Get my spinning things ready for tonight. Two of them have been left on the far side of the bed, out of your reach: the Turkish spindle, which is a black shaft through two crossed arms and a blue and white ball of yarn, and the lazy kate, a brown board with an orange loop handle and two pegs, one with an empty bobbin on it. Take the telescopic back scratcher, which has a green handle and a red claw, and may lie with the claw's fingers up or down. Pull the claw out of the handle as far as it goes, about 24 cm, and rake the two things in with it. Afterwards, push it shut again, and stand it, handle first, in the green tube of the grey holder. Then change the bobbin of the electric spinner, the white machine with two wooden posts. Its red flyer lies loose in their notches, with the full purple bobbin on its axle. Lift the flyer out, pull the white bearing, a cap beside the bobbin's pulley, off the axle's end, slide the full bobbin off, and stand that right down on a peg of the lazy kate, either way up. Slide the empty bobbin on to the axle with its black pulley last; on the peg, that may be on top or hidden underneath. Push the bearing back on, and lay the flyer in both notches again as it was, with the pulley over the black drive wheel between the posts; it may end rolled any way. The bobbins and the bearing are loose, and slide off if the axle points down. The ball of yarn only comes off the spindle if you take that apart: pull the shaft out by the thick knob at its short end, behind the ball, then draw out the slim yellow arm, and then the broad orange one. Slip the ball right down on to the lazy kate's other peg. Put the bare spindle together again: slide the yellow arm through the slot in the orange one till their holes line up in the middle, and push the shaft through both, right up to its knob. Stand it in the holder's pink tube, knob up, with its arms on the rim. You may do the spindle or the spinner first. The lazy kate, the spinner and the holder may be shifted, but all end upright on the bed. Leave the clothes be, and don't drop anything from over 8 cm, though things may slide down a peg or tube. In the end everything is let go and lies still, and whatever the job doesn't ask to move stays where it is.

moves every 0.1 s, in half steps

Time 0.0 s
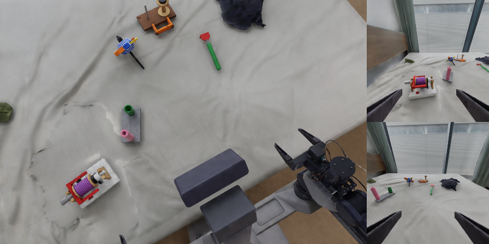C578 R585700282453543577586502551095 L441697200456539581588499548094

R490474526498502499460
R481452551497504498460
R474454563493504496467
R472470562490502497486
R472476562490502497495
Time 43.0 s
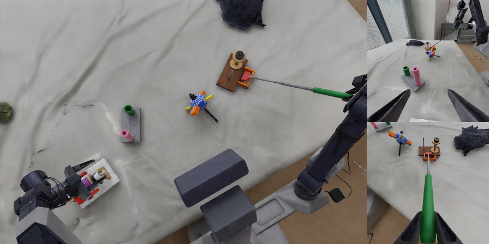C578 R641705319479597514547498588020 L426714255562556555566500425065

R491486504
R496498500
hold
hold
hold
hold
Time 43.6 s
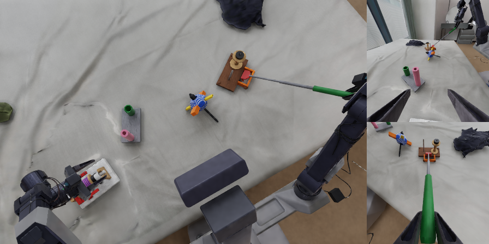C578 R640704319480597514547497588020 L426714255562556555566500425065

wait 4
R507500483508504511490 L502488508495490493500
R511500467514506519490 L503478515491482484500
R516502450518512526490 L507466520490478481500
R513504448522512530490 L508464523488474477500
R479502468522504526490 L509462521491476479500
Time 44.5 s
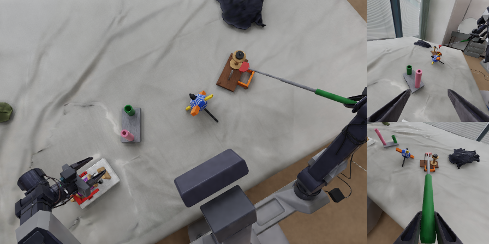C578 R640703312462588530550492586020 L427709259560552561578479441065

R449502490521496521490 L507466520492480482500
R443498500517492511490 L507474516493486487500
R439494507514490508490 L508476514495488488500
R430494514518484505490 L508476514493486487500
R422496516518482505490 L508474514493484487500
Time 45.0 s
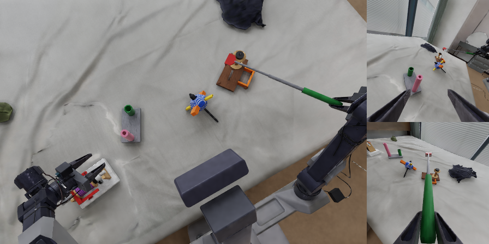C578 R626704313450577539545484588020 L428703263557549566582463456065

R444496510512486502490 L506482510498490492500
R444496510512486502490 L506482510498490492500
R435496514516486504490 L505480512492486486500
R423496515517482507490 L507478513492484486500
R445494508514486503490 L506482510495490493500
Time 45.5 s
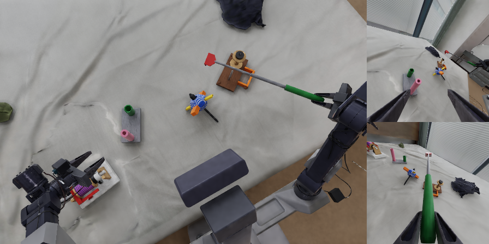C578 R611703317442569542536475590020 L428698266554547570582452469065

R445496508514488503490 L506482510497490494500
R433496513516486504490 L504480514493486487500
R419494515519480506490 L506476515493486487500
R441492508517484502490 L506482510496490491500
R442492507517484502490 L506482510496490491500
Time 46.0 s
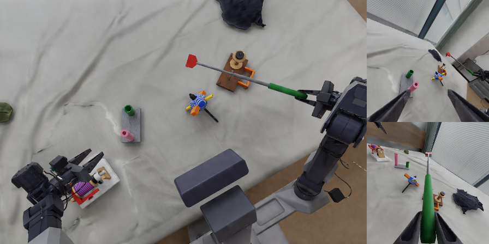C578 R597703320434561544530467590020 L429694269550546573579442482065

R434494512518484505490 L505480512493486487500
R420490513523478504490 L507476513493484487500
R440490506521482500490 L507482508495490493500
R438490505520482502490 L507482508495490493500
R431494510520484504490 L504480514493484487500
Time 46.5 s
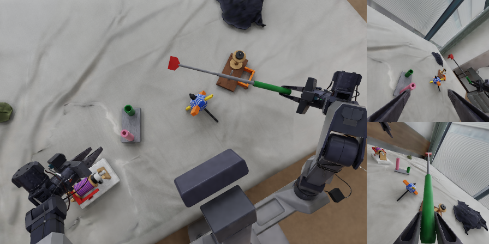C578 R582702324427552544522457588020 L429690271546547576574432497065

R421494511524480506490 L507474516494484485500
R443496505516484504490 L508480511496490491500
R444498506514486503490 L506482510495490493500
R436498513518486505490 L504480514493486487500
R423500512518482508490 L505472516493484487500
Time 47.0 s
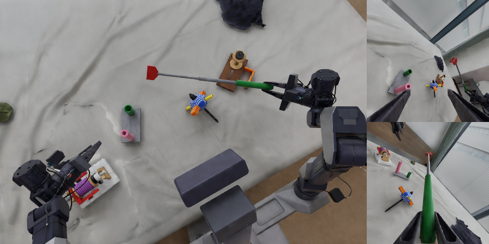C578 R566700327419542542513444582020 L430687274541547578564424512065

R446504507510488506490 L505478512498490492500
R447504509510488506490 L506478510498490492500
R438500513515486506490 L505478512493486487500
R425500516516484509490 L507472516492486486500
R446502511512488507490 L505478512496490491500
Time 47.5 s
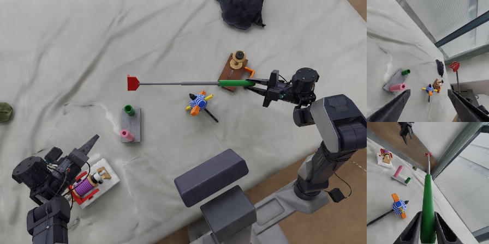C578 R551700329413532536507435576020 L431682277536548580554419524065

R446502511510488506490 L505478512496490491500
R436500517515488506490 L504478514493486487500
R424496517520484509490 L507472516493484487500
R446502511513488505490 L506480510496490491500
R448504512511490504490 L508478511496490491500
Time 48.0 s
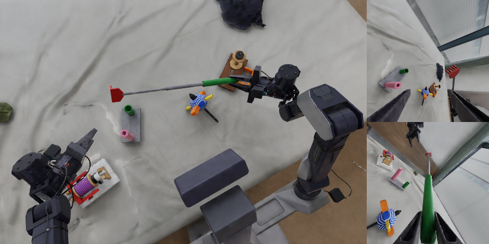C578 R537700332408524530503428569020 L431678280531550581542416535065

R436500517515488506490 L504478514492484486500
R427496517518484508490 L507474516493484484500
R449502513513490505490 L506480510496490491500
R457502511510492506490 L507480513494490490500
R457500511511492504490 L506476515492484486500
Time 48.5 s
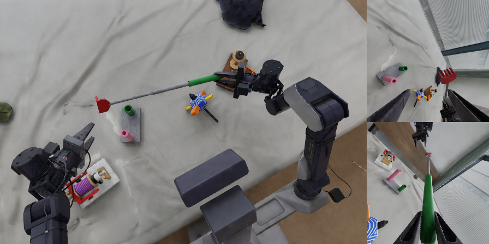C578 R524699335404517523500420560020 L432673282526552581526415546065

R457498511511492504490 L506474515493486487500
R473500508507496504490 L506486510496492491500
R490500506 L505486512494490490500
R497500505 L505486512493486487500
R500496504 L505482512495488488500
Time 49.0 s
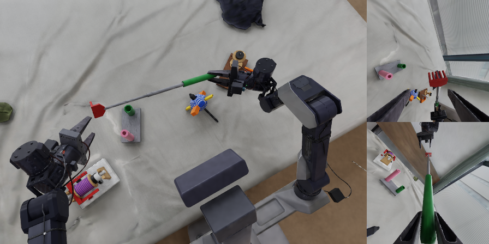C578 R520699335403514520500418558020 L432669285522554581511416553065

R500496504 L506486510494490490500
R500498504 L504490509496494495500
R500498504 L504490509497496494500
R501496503 L502490508496492491500
L503488511495490493500
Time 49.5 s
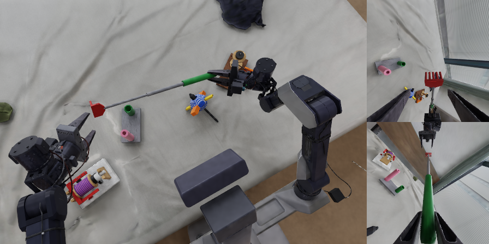C578 R519699336403514520500418557020 L433666287519556580501418557065

L505492507496494495500
L504494505
hold
hold
hold
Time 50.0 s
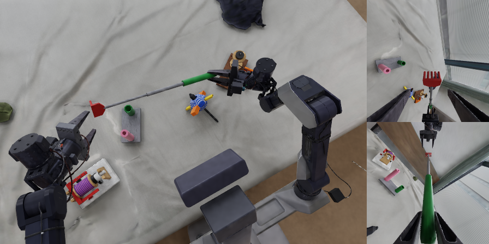C578 R519699336403514520500418557020 L433665287519557580499419558065

L504510518
L506518531
L508522534500500500500
L504518525
L504510521502500501500
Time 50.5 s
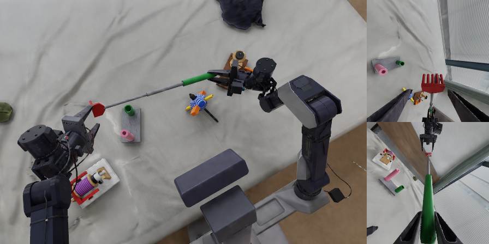C578 R519699336403514521500418557020 L434669293518557580499419559065

L504508518
L504506518
L503508515502498501500
L503508515
L504506514
